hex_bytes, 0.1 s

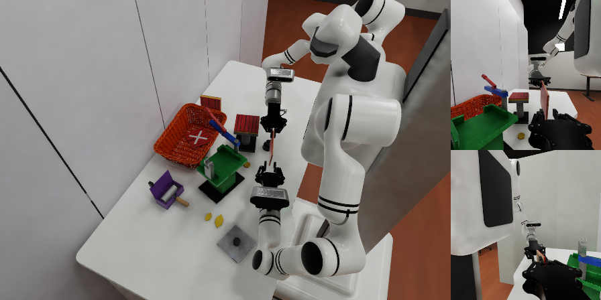R 157 711 663, -12 9 -99, -99 0 12, 5. L 143 758 571, 12 9 99, 99 1 -12, 25. Camera 912, 0 77 64, 100 0 0

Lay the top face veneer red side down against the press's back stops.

800800800800800800FFF8077FE85880080080094A
